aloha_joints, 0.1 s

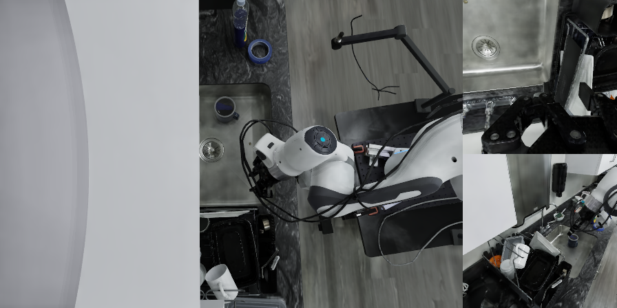R joints -3 0 -1 -133 23 155 -17, 601 -36 281, 40 12 -91, 9 98 17, 44. Camera 667 31 1205, -1 -18 -98, -99 15 -1
[-0.056, 0.009, -0.023, -2.330, 0.394, 2.710, -0.304, 0.50]

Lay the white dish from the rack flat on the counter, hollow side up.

[-0.065, 0.185, 0.041, -2.140, 0.748, 2.694, -0.627, 0.50]
